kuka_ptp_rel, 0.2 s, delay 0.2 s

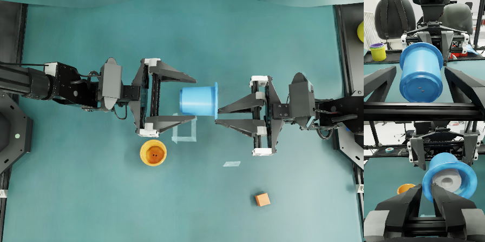R joints -2 -2 65 0 -60 1, 6 -75 180, 1 100 -9, 100 -1 0, 11. L joints 12 16 46 16 -72 -4, 40 -15 188, -5 -100 8, -100 5 -3, 66. Camera -133 4 790, 21 -1 -98, -1 -100 0

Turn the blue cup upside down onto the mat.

R: PTP_REL {A1 -0.05, A2 -0.46, A3 -0.11, A4 -0.09, A5 0.98, A6 0.37}
R: GRIP(0.0)
L: PTP_REL {A1 0.12, A2 0.52, A3 0.02, A4 0.07, A5 -0.49, A6 0.09}
